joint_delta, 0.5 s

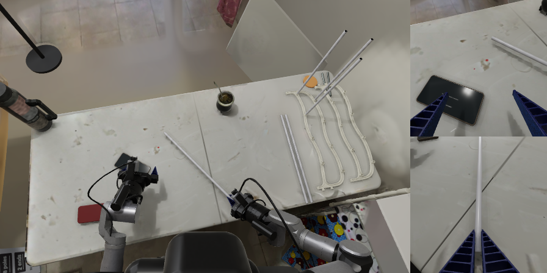R joints -19 -71 66 -113 6 12 -34, 300 -174 49, 50 55 -67, 73 -69 -1, 11. L joints 4 11 -2 -118 13 54 91, 428 219 114, 78 -12 -62, -13 -99 3, 103. Camera 153 4 1216, 36 -6 -93, -1 -100 5

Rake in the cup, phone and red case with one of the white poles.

R776349230495525401619489 L497547469500490489438500
